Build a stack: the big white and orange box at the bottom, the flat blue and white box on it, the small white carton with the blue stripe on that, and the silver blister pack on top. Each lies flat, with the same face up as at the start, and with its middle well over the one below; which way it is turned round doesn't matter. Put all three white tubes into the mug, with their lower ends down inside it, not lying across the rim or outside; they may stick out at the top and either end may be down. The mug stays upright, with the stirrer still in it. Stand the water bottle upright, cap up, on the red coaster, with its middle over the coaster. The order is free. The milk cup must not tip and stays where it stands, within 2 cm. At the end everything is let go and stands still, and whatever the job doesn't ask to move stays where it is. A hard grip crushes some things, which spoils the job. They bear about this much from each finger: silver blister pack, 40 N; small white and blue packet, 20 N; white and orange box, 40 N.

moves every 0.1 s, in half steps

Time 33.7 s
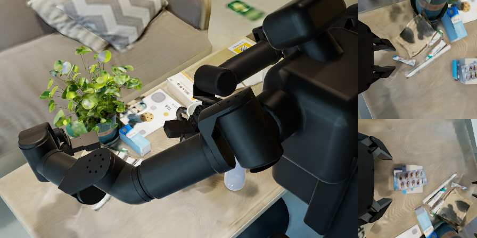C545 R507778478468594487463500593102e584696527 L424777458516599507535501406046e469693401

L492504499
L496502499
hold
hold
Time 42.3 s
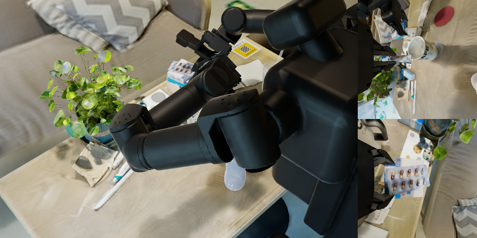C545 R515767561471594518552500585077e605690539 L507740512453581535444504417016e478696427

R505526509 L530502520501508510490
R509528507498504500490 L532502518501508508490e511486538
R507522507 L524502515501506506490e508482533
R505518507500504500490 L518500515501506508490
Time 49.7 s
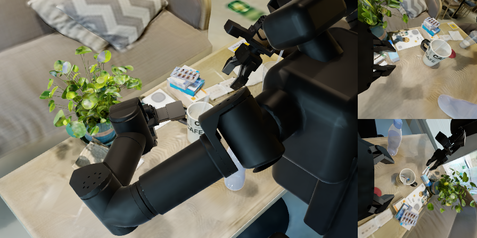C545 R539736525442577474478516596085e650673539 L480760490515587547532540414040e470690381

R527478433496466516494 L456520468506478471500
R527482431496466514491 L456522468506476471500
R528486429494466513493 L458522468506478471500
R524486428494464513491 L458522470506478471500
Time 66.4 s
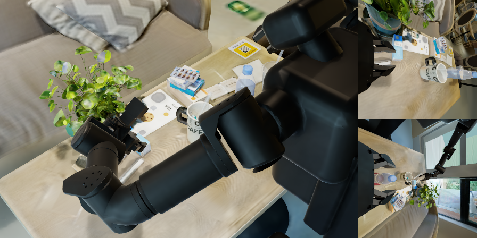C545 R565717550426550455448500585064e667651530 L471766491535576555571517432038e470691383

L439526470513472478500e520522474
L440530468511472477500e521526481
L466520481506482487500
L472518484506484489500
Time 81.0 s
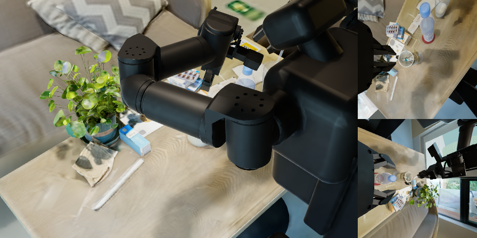C545 R565717550426550455448500585064e667651530 L522729515483598506469500405020e479665447

hold
hold
hold
hold
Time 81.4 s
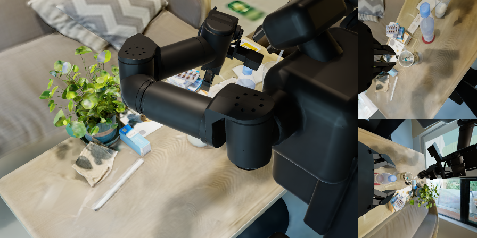C545 R565717550426550455448500585064e667651530 L522729515483598506469500405020e479665447

done
